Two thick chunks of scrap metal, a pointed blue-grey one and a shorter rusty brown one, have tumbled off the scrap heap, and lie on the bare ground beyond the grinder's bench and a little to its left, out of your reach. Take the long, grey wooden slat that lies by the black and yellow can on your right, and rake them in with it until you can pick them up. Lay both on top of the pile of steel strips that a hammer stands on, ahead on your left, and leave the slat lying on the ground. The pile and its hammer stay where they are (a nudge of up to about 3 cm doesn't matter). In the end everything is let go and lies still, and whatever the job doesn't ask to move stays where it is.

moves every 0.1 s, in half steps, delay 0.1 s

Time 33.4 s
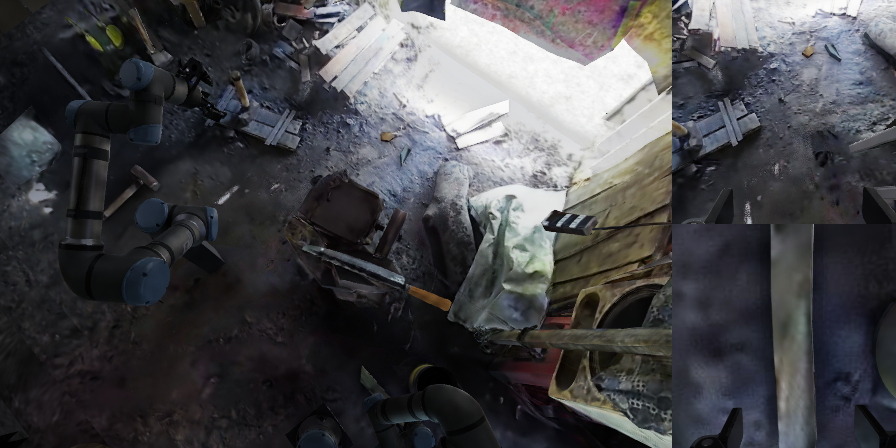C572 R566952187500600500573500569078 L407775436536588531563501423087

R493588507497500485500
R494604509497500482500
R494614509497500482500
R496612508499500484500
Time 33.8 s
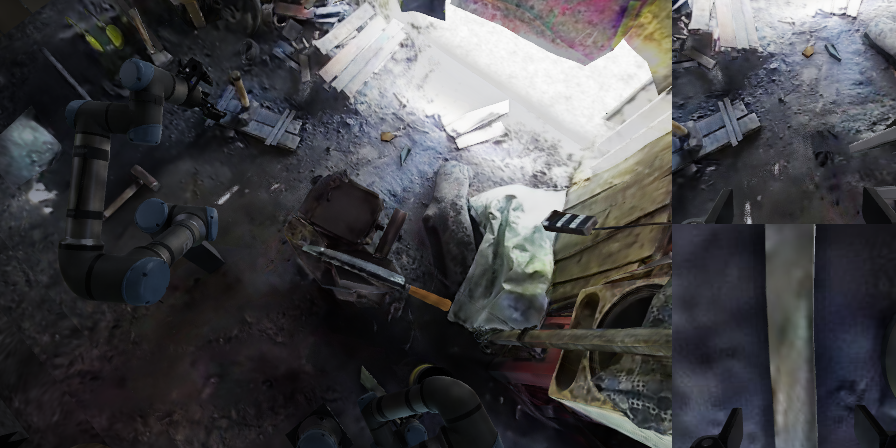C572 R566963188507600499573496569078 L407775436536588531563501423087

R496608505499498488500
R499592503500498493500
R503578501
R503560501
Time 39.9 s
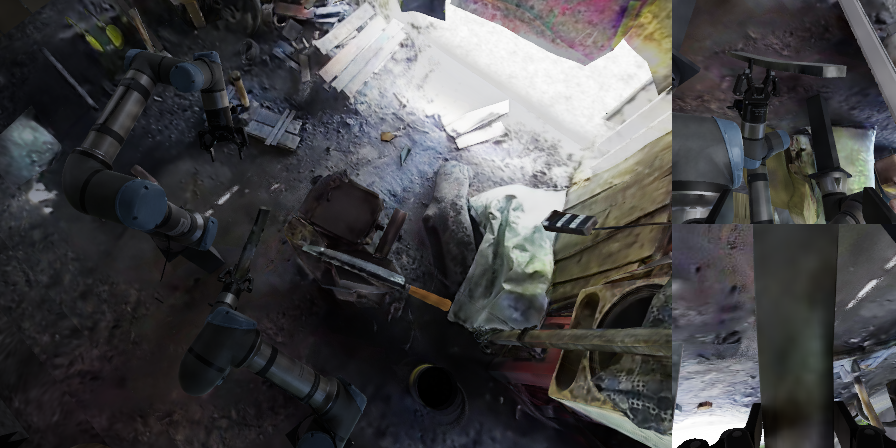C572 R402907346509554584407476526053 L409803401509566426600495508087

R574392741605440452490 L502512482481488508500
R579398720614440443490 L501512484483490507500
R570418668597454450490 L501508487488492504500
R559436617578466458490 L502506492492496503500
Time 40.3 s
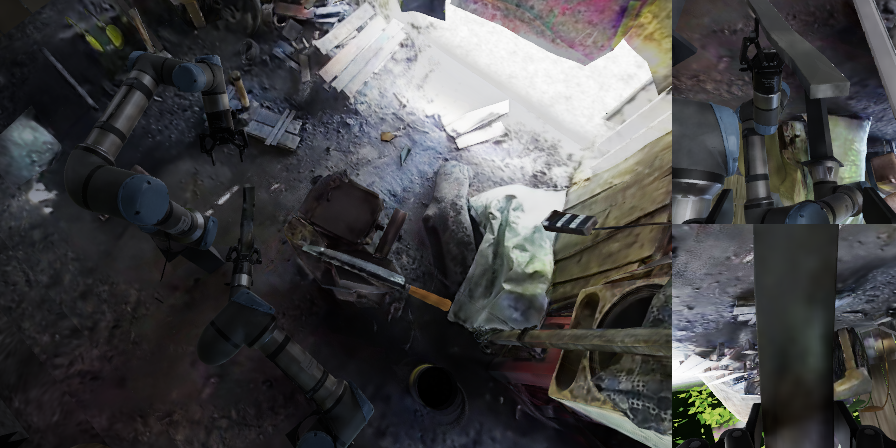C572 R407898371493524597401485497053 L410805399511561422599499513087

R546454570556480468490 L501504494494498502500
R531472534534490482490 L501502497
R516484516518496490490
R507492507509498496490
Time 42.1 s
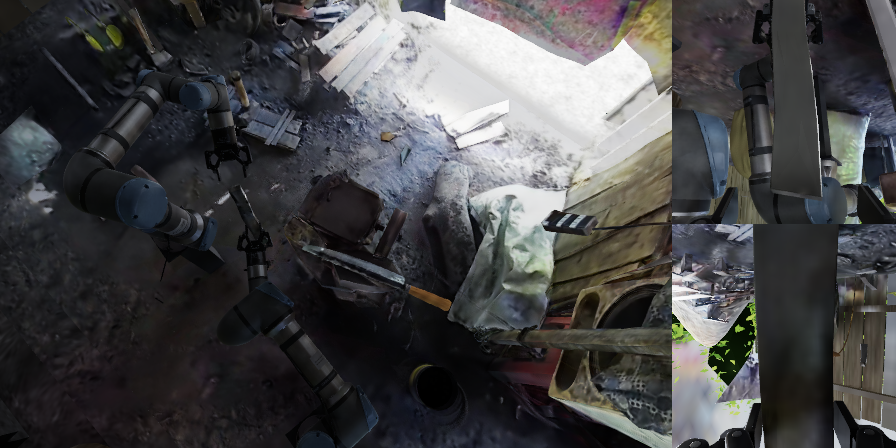C572 R413893380486501599401500486053 L411819389512558420599499514079

L510588437
L510574444
L506556457
L506542467
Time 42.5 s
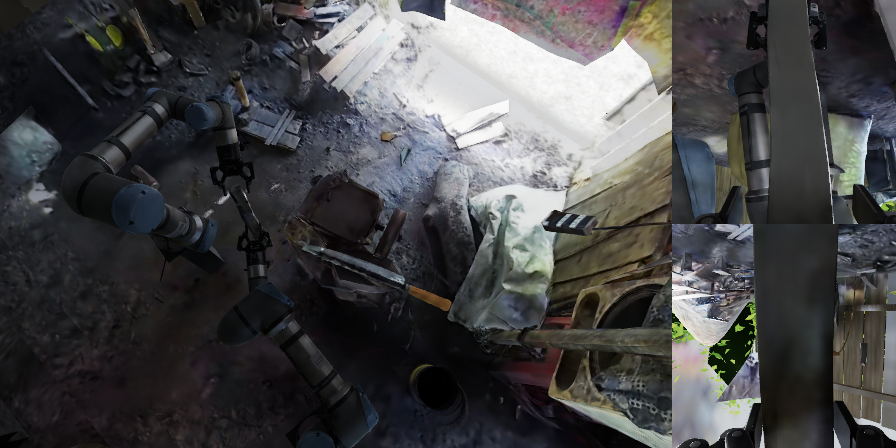C572 R413892380486501599401500486053 L413830381512558419599499514076

L504528478
L503516486
L503510493501500502460
L501504497501500502460
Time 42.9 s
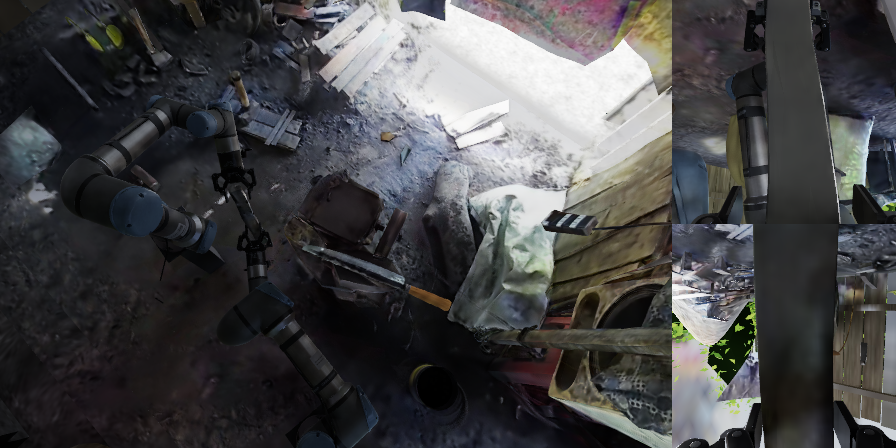C572 R413892380486500599401500486053 L413833378512558419599499514076

L502502499501500502460
hold
L501500502502500499460
L501500502502500499460
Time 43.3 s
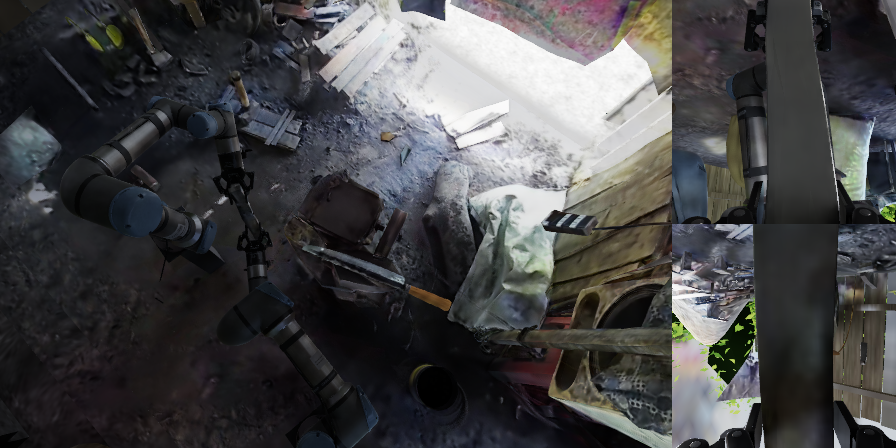C572 R413892380486500599401500486053 L413833378512558419599499514048

L499500503502500499460
L499500503502500499460
L499500503500500500460
R500500500500500500527
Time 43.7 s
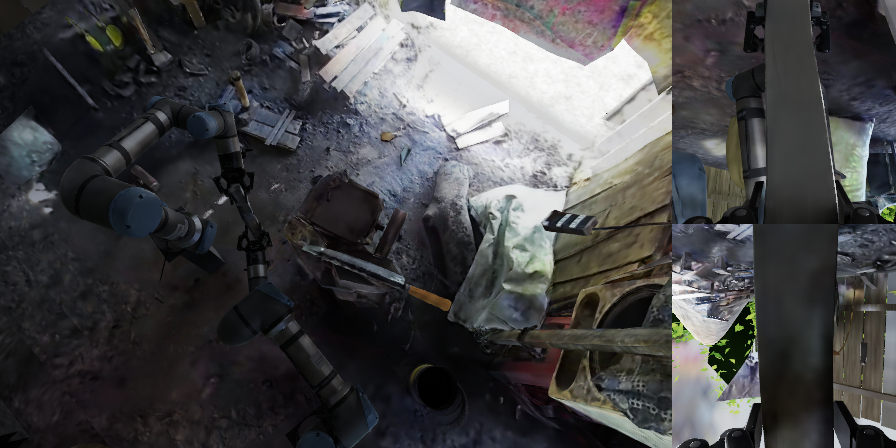C572 R413892380486500599401500486053 L413833378512559420599499514048

R500500500500500500527
R500500500500500500527
R500500500500500500527 L500498500
R504498481500500500522 L497496524508506502490
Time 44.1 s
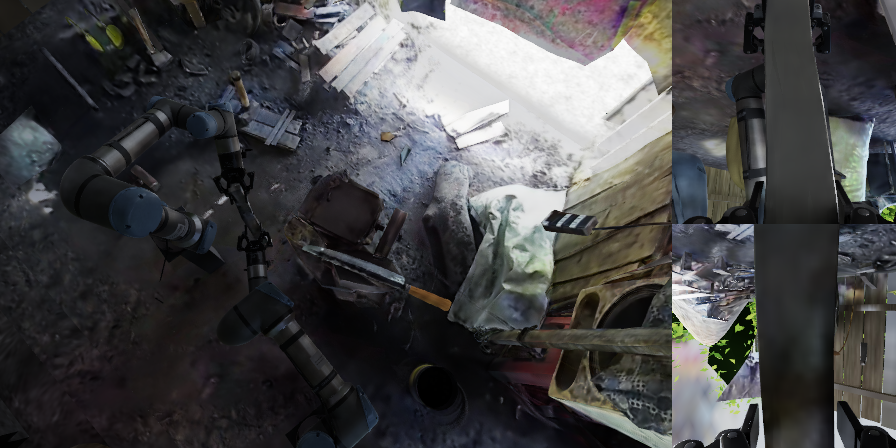C572 R413892380486500599401500486075 L413833379512559420599499514048

R505498462 L495494545518514502490
R510498430 L492494583534526501490
R513496406 L493496617546536500490
R520490384494498499500 L504506646557548495490
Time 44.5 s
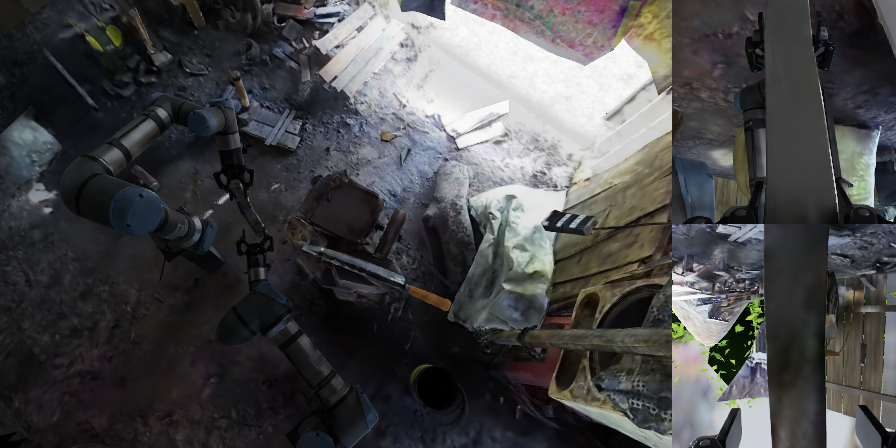C572 R414893375486501599401500486079 L412833385506566425600499507048

R527488367489496498500 L514516668564558490490
R537482357479492495500 L533534681566568483490
R547476350471488493500 L549548687566574479490
R556470349463484492500 L564560691566580476490
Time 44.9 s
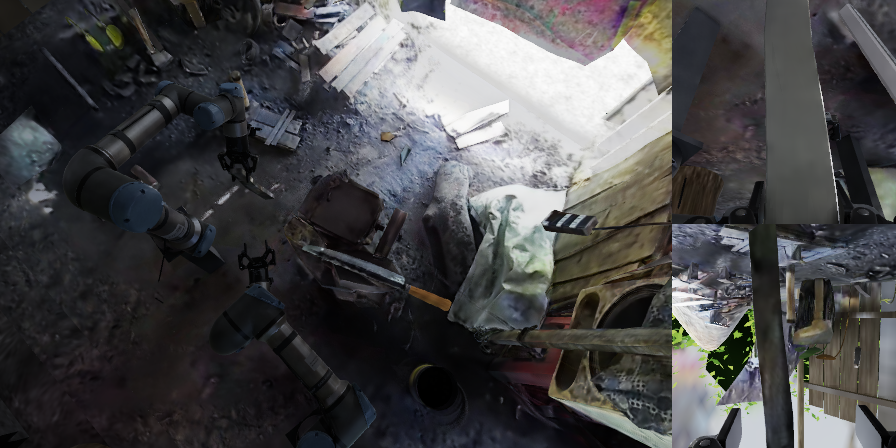C572 R417892359484507599401501484079 L414835405494583445598495481048

R564466346456480489500 L576568693564584473490
R567464344453478489500 L582576692563584471490
R570462345450478488500 L586580691563582471490
R568464348450478488500 L591592680560574471490
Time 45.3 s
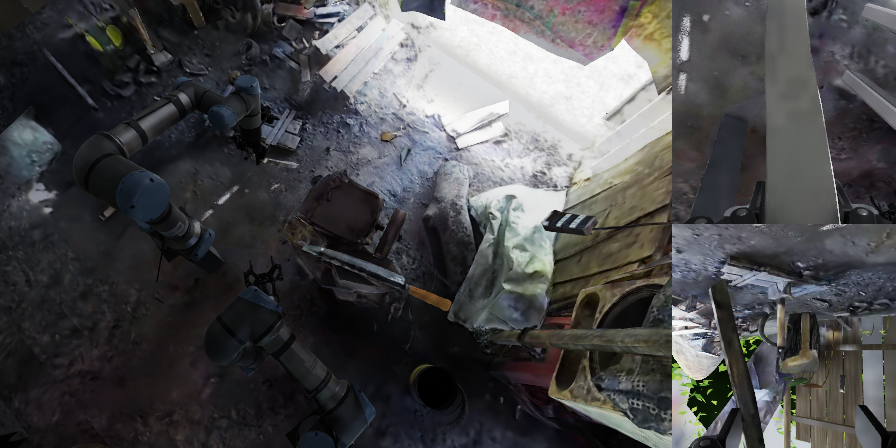C572 R425888340477525594403502476079 L423844429489595472585494448047

R567466354450480488500 L595604673556566471490
R559470371456482489500 L599624657550552470490
R553474388463484492500 L606638646544540469490
R537482421474488494500 L609652636539530468490
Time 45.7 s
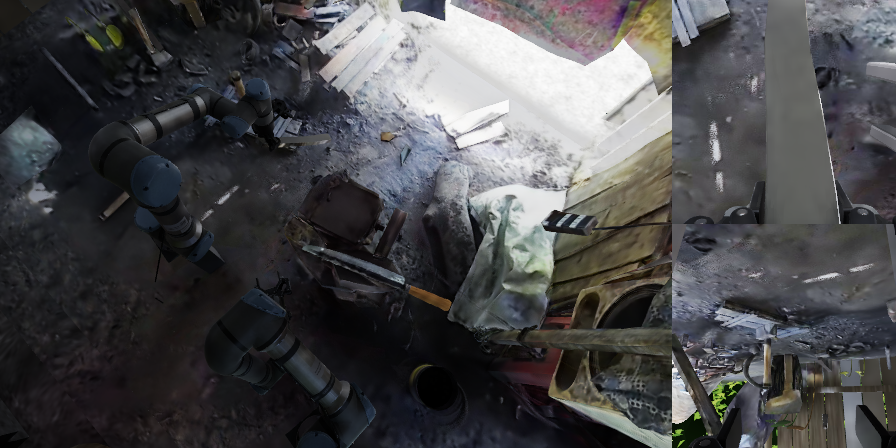C572 R432884324471544585405501468079 L434857450498600496568499427047

R525488449485492496500 L612660630535524466490
R514492471492496498500 L614666626532520466490
R507496485 L614668623532518466490
R504496495 L614670623530518467490
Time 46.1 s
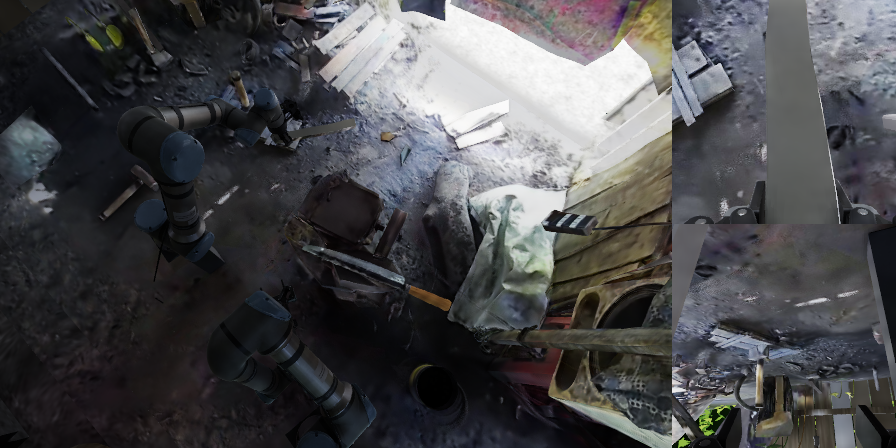C572 R435883317469550581407500464079 L448877465512599510560501420047

R502498499 L615668624532518466490
L614668623532518466490
L614670623532518466490
L615668620530516467490
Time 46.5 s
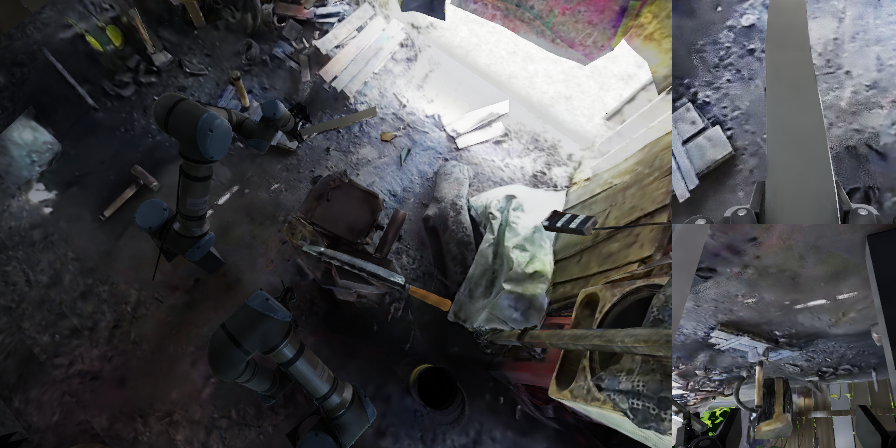C572 R435883317469550581407500464079 L462897481526594521555504416047

L614668618532516468490
L613664614530514470490
L614662608529514472490
L613656600527512476490
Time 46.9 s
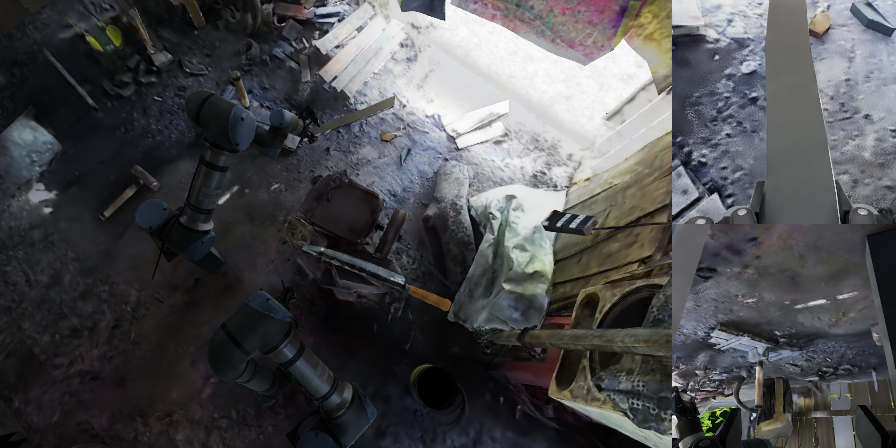C572 R435883317469550581407500464079 L475918496540587531550508414047

L613652592526510482490
L614648587525508483490
L611646583524508486490
L608638579523506487490
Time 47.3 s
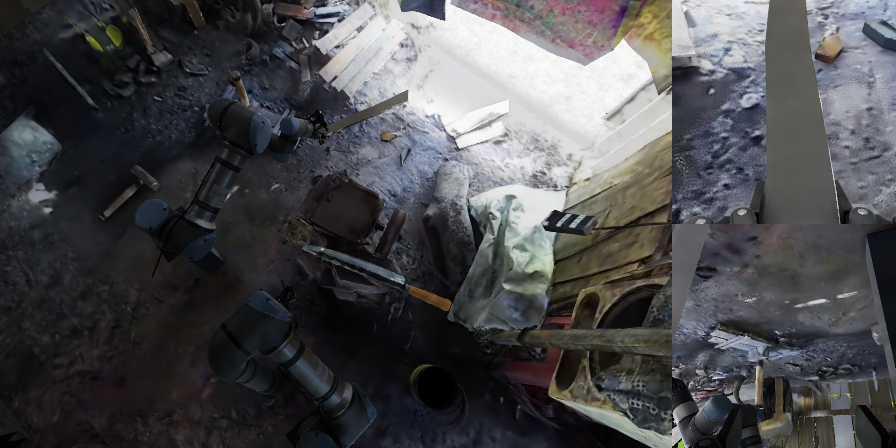C572 R435883317469550581407500464079 L489936507547579538548513413047

L603634575523506487490
L590616564519506489490
L579600555518504490490
L557570536513504494490
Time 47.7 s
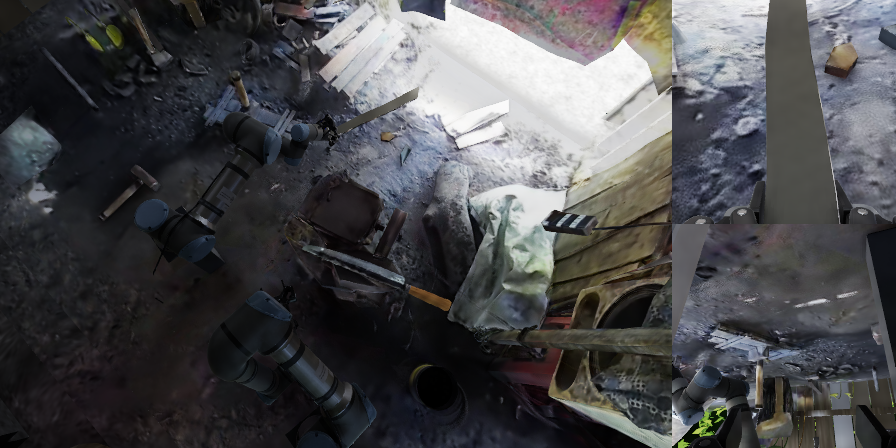C572 R435883317469550581407500465079 L500952516552573543546518413047

L538544523508502497490
L520526511
L511512505
L506506501
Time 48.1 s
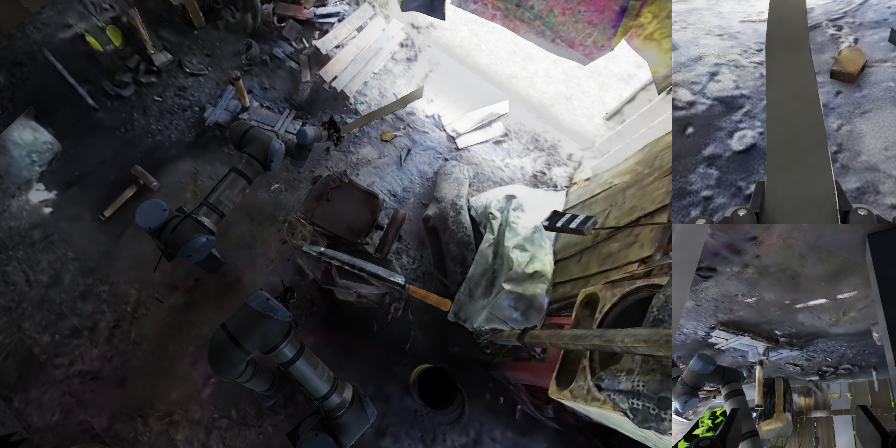C572 R435883317469550581407500465079 L505957519553571545546521414047

L504502499
hold
hold
hold
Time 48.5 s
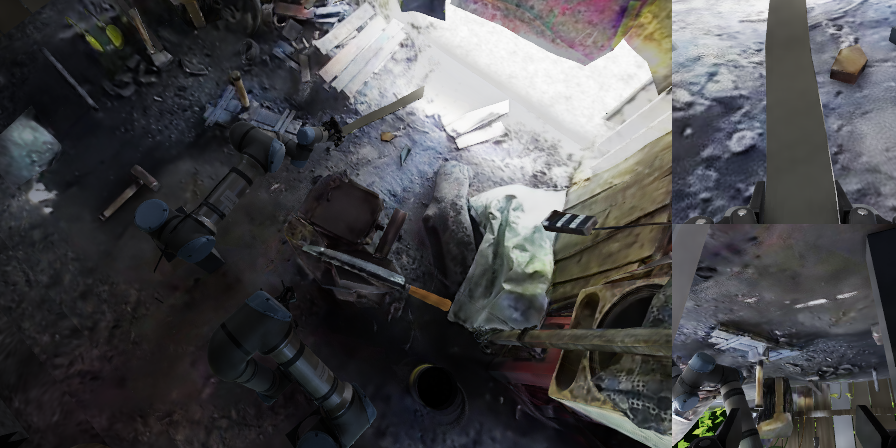C572 R435883317469550581407500465079 L505957519553571545546521414047

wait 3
L503514501499498503490
L507530500499494506490
L516556499498490511490
L520580498496486515490
L525592497495484518490
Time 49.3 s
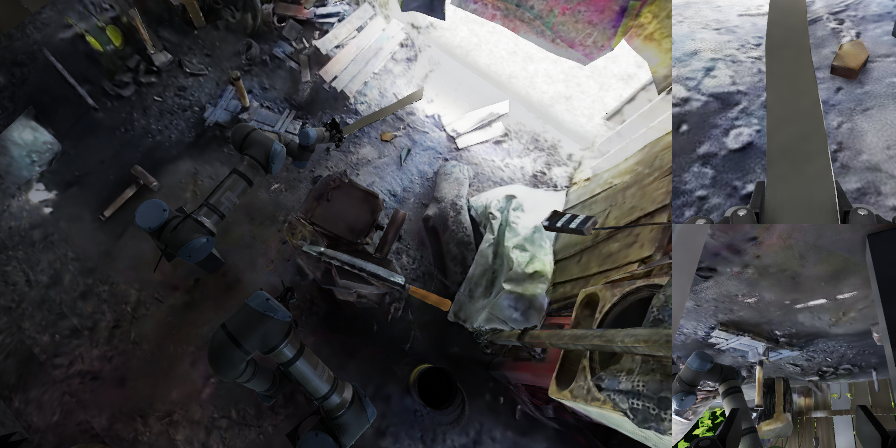C572 R435883317469550581407500464079 L506962519550573546547522415047

L525596497495484518490
L522588497494488516490
L520576498496492515490
L516560499497500509490
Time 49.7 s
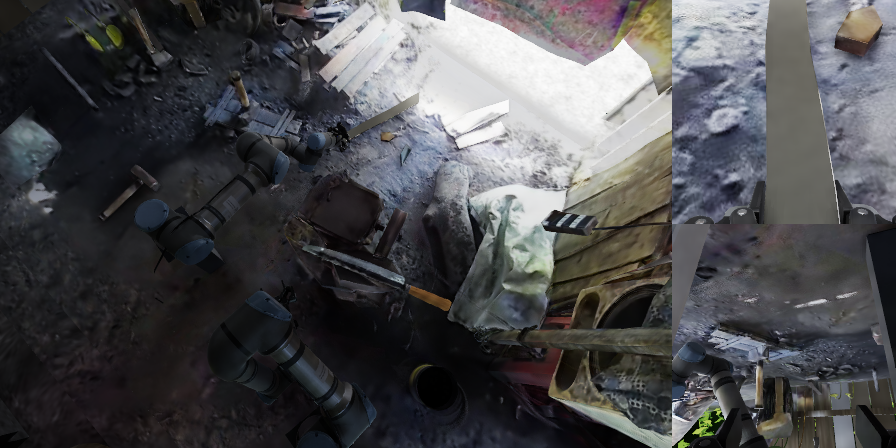C572 R435883317469550581407500464079 L509973519542577547551523417047

L512546496497506507490
L510532498498516504490
L509522496498522504490
L509516499499528503490
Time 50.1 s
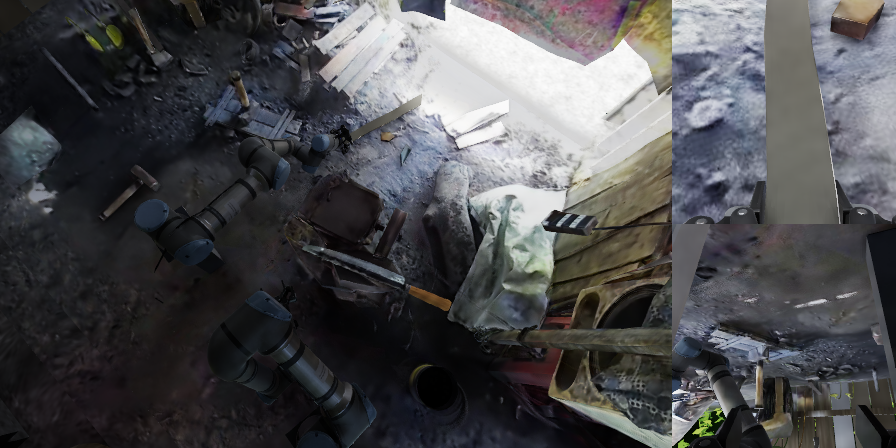C572 R435883317469550581407500464079 L511978519541579545547524415046

L507512500499532503490
L507510500498534501490
L507508500500534500490
L506508501500536500490
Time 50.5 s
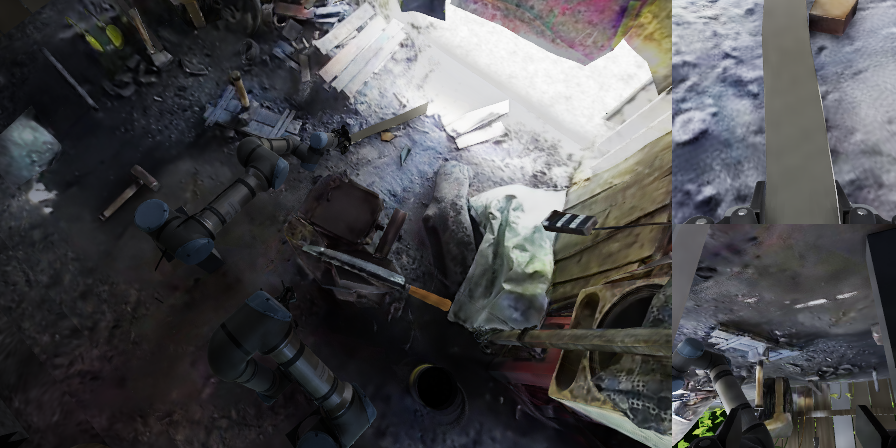C572 R435883317469550581407500464079 L512979519546580539535524410046

L507508500500538500490
L506508501500538500490
L506510501500540500490
L504510502500540500490
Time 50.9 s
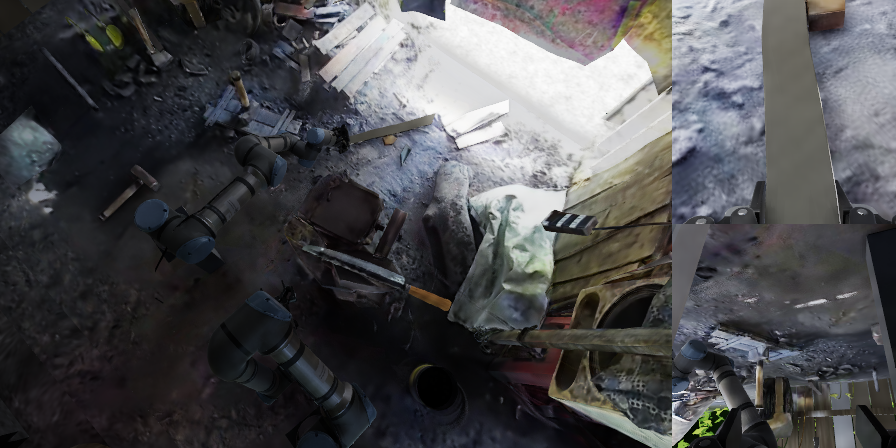C572 R435883317469550581407500464079 L513979519552580532521524405046

L502508503500542500490
L498506504498542501490
L495506503499542503490
L488506504499544503490
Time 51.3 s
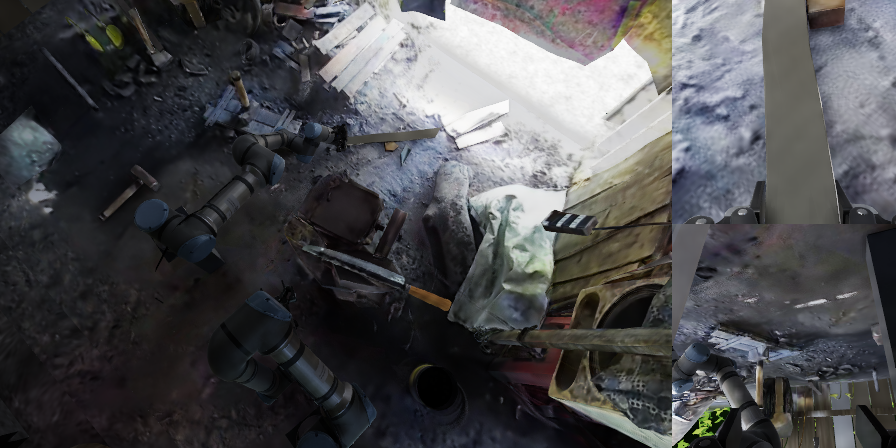C572 R435883317469550581407500464079 L513980519556580522504524403046

L483504504501544502490
L478506500500544500490
L471506501500544500490
L466506499500544500490
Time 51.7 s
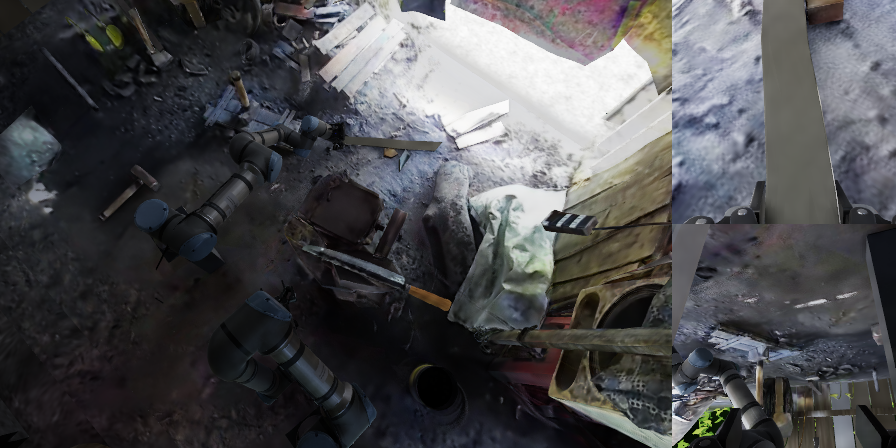C572 R435883317469550581407500464079 L511980520558580512486524404047

L460504501498546501490
L454500500500546500490
L451496503501546502490
L445496502501546502490
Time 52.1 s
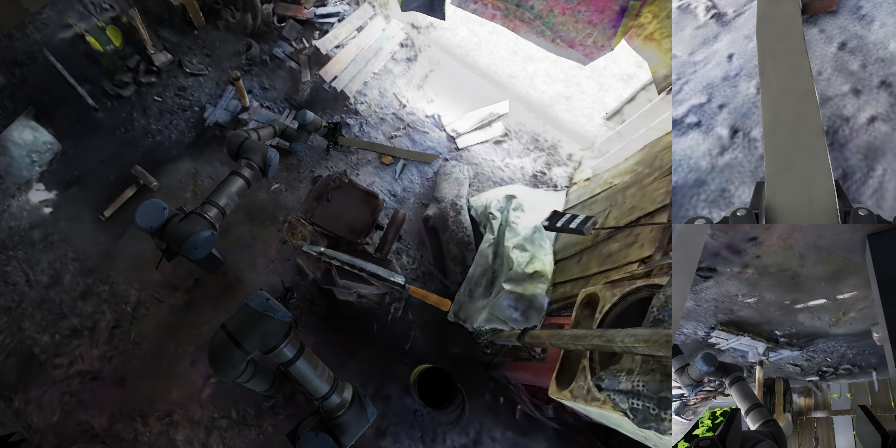C572 R435883317469550581407500464079 L506981520559581501468524408047

L440498501501544502490
L437498497500544500490
L433498495500544500490
L431498492500544500490
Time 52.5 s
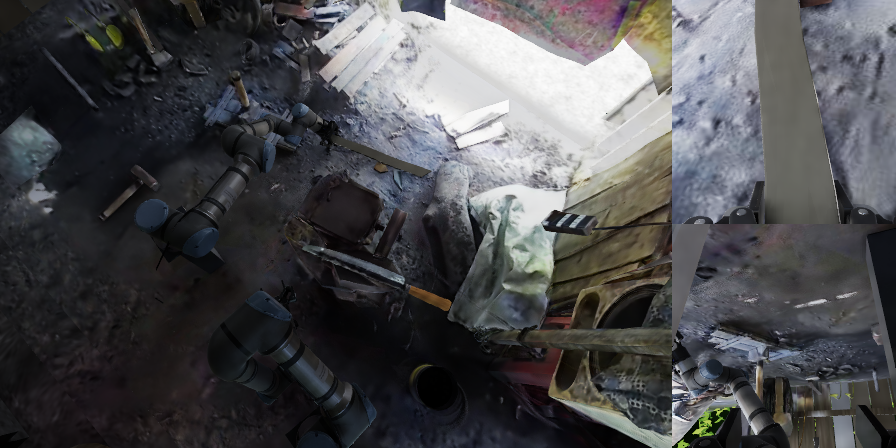C572 R435883317469550581407500464079 L499981520558581490452524416048

L431496492500544500490
L430496490500544500490
L430496490500542500490
L433496491500540500490
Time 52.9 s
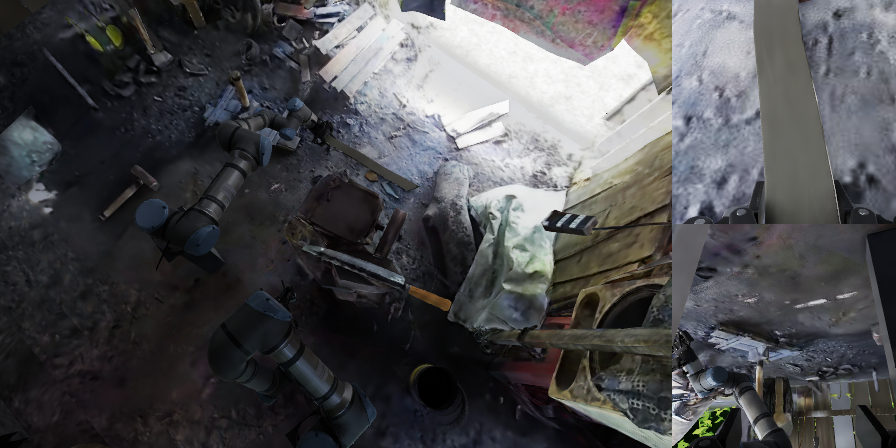C572 R435883317469550581407500464079 L490981519555581480437524426048

L434496492500536500490
L442496494501532502490
L449496496501528502490
L464496498501520502490
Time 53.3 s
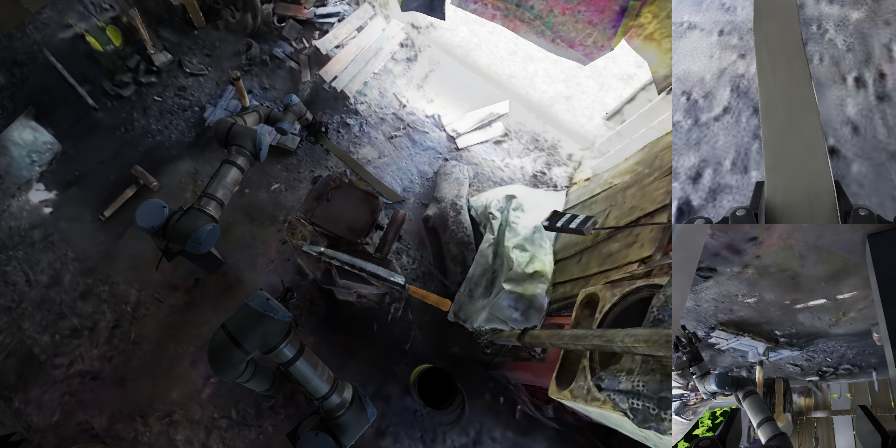C572 R435883317469550581407500464079 L483981518551581472427524436048

L476496500500512500490
L486498500500506500490
L493498500
L496498501
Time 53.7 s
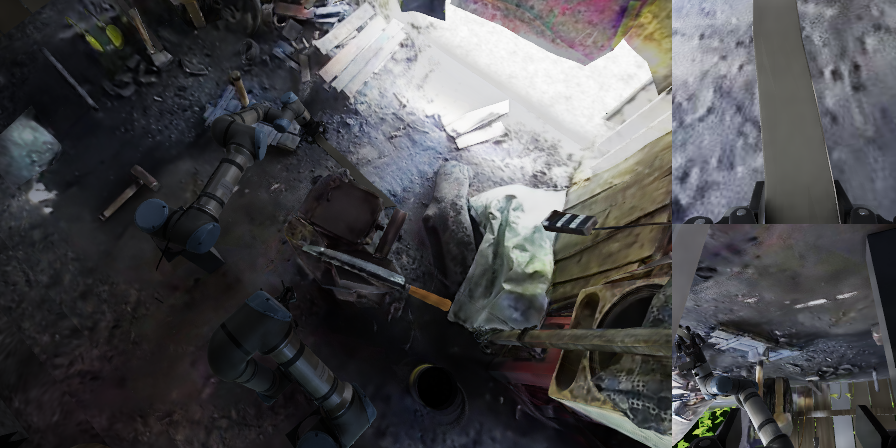C572 R435883317469550581407500464079 L480981518549582470424524440048

hold
hold
hold
hold
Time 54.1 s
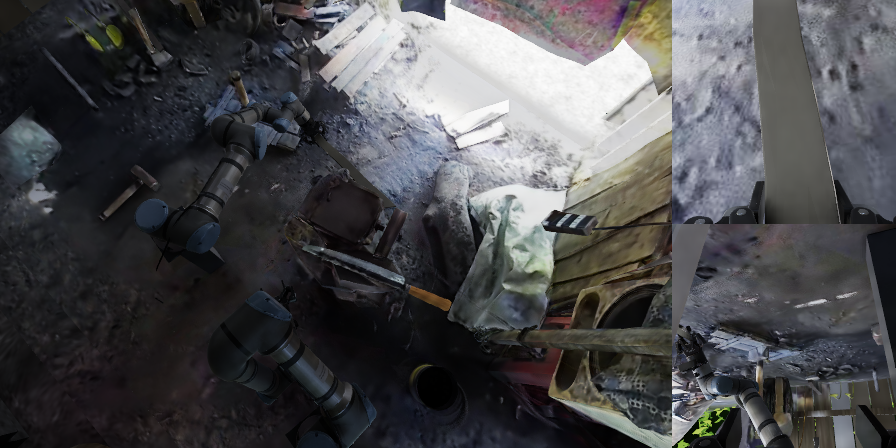C572 R435883317469550581407500464079 L480980518549582470424524440048

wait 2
L504498499499492503490
L507498495498484504490
L512496492497470507490
L515494487494460509490
L517496483491450511490
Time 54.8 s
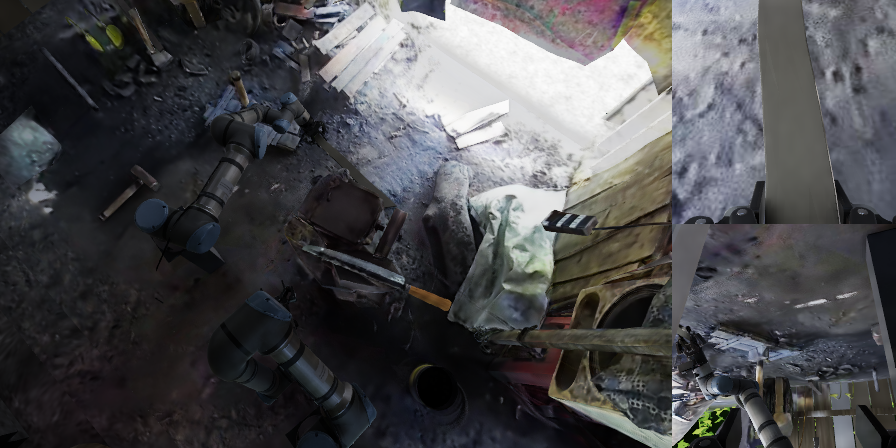C572 R435883317469550581407500464079 L480980517550582473428521434046

L519496482489442512490
L521502481485440513490
L521508481484442511490
L519514482482448510490
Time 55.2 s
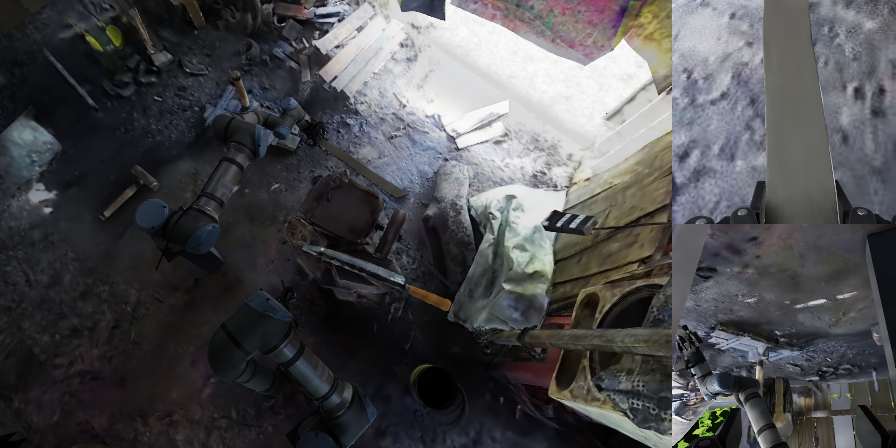C572 R435883317469550581407500464079 L482980515551584480445514418046

L517520483481456508490
L515522487485468506490
L511526488486478505490
L508524490492488503523
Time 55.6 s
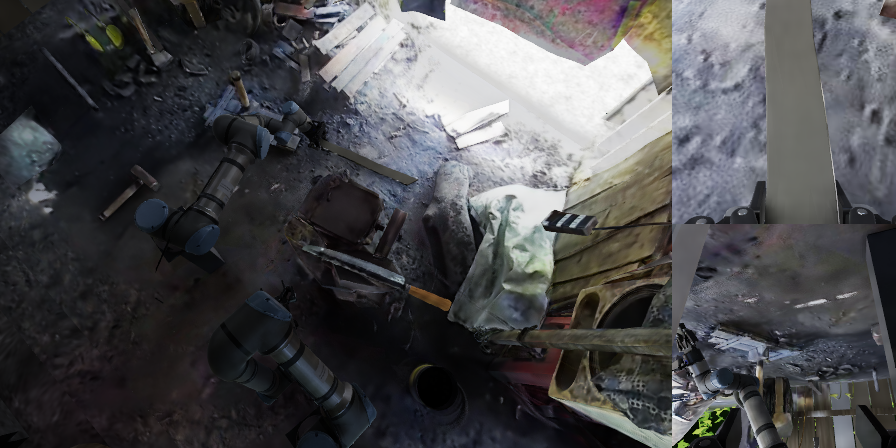C572 R435883317469550581407500464079 L484982513551584483460506409046

L505516494496492501523
L503512493498496501523
L501508494498498501523
L502506496500500500521
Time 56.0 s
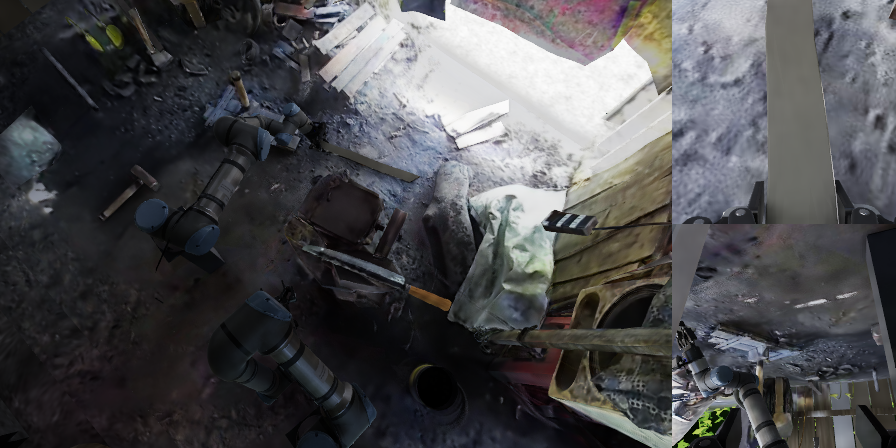C572 R435883317469550581407500464079 L485983513551584483462504407064

L501506497500500500505
L501506497
L501504497
hold
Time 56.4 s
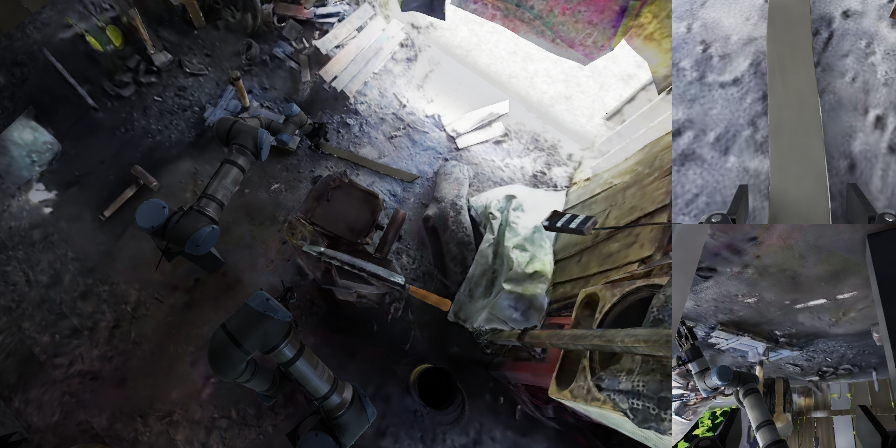C572 R435883317469550581407500464079 L485984512551584483462504407069

hold
hold
hold
L494478502
L490456502
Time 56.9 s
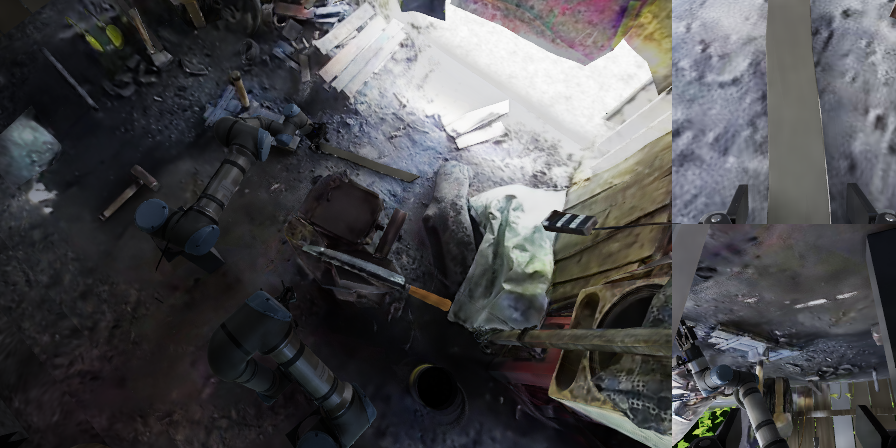C572 R435883317469550581407500464079 L485984512551584483462504407069

L492426498501502502500
L495402496502502503500
L516400467506506508500
L538404439509510516500
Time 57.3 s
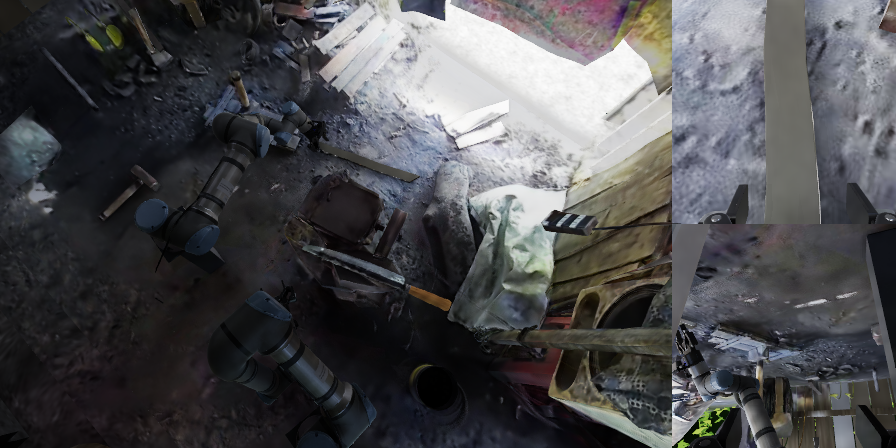C572 R435883317469550581407500464079 L484976511550585482462504408069

L573424398513516523500
L600442367517520527500
L622456345520524532500
L636466331521526534500
